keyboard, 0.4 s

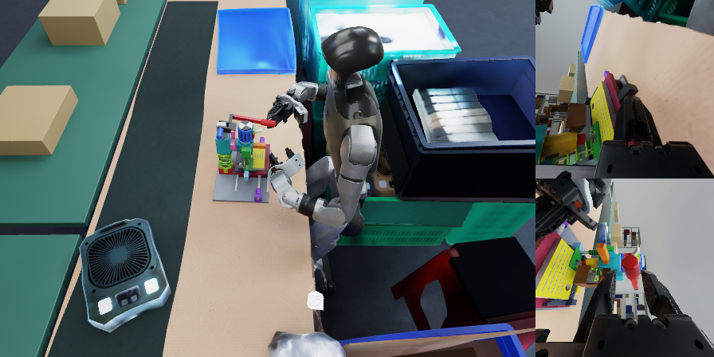R 7 768 822, -57 -1 -82, -1 -100 2, 33. L 31 907 770, -9 49 87, 54 75 -38, 0. Camera 948, 0 79 61, 100 0 0

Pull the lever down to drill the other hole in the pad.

R> a3 f13
